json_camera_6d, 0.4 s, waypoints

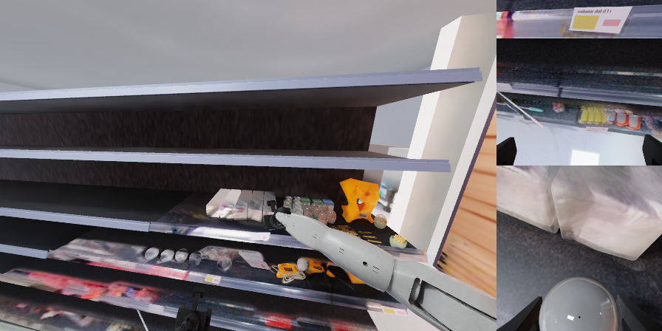R 121 317 758, -12 49 86, 99 -4 16, 51. L -228 650 621, -10 44 89, 99 16 3, 90. Base. Camera 526, 0 -97 -23
{"right": {"position": [0.121, 0.317, 0.758], "rotation": [-0.112, -0.871, 0.479, 0.986, -0.036, 0.163], "gripper": 0.051}, "left": {"position": [-0.228, 0.650, 0.621], "rotation": [0.125, -0.882, 0.454, 0.987, 0.155, 0.030], "gripper": 0.090}, "base": [0.000, 0.000, 0.000]}

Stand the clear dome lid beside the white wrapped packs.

{"right": {"position": [0.092, 0.345, 0.762], "rotation": [-0.144, -0.862, 0.486, 0.979, -0.053, 0.197], "gripper": 0.046}, "left": {"position": [-0.228, 0.650, 0.621], "rotation": [0.125, -0.882, 0.455, 0.987, 0.156, 0.030], "gripper": 0.089}, "base": [0.000, 0.000, 0.000]}
